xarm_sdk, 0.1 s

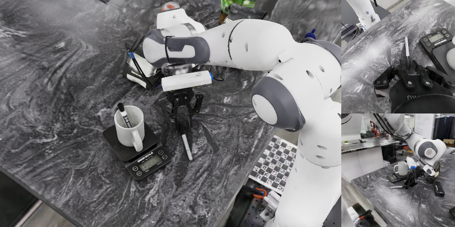R 411 -94 22, -38 42 -82, 74 67 0, 40. Camera 60 600 1186, 28 -50 -82, -87 -50 0
arm.set_servo_cartesian([411.1, -93.9, 21.7, -179.7, -34.5, 131.7])
arm.set_gripper_position(389)

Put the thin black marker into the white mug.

arm.set_servo_cartesian([413.7, -93.2, 16.4, -180.0, -33.0, 130.9])
arm.set_gripper_position(387)
